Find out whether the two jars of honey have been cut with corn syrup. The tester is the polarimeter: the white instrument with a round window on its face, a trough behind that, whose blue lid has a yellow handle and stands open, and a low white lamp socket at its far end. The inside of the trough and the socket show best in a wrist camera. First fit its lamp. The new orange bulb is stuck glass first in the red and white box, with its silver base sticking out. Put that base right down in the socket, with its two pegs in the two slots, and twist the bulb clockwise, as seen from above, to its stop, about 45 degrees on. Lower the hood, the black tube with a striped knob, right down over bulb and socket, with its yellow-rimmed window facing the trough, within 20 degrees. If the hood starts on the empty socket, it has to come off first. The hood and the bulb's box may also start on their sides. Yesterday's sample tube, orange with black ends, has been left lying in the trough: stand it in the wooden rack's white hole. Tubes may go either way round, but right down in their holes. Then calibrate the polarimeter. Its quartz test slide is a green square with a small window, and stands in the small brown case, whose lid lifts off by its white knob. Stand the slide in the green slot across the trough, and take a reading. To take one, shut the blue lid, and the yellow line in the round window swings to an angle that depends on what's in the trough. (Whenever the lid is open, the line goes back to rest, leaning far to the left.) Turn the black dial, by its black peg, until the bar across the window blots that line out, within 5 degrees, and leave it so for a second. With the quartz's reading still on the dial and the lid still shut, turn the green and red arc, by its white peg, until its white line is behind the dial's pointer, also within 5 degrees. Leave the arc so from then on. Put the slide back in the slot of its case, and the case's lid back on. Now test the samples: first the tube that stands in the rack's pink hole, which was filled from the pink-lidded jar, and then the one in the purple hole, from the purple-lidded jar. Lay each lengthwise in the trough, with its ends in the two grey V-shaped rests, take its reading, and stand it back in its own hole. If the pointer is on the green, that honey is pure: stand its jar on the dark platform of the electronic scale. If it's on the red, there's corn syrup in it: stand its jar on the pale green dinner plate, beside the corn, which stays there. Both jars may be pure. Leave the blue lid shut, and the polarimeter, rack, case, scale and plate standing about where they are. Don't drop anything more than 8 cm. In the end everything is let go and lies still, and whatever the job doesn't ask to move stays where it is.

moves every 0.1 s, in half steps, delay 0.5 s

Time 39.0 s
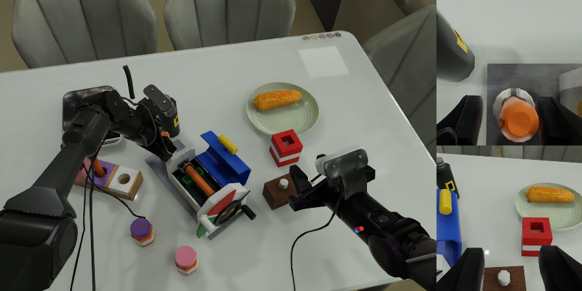C555 R541642340465543584592500538042 L469670373539587531561501421038

L472438471
L465430478507496495500
L464428486516492490500
L473440514535476473500
L481450542551462458500
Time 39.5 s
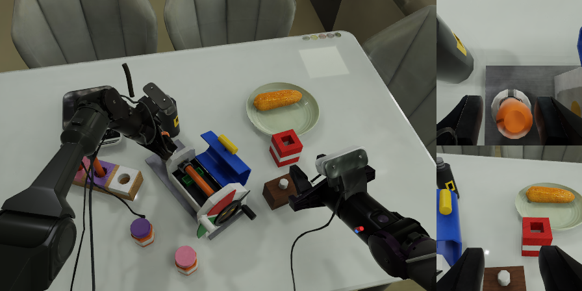C555 R541642340465543584592500538042 L470668373540586531561501421038

L489468559552444454500
L492482565545434457500
L498494566530438466500
L508502564520446475500
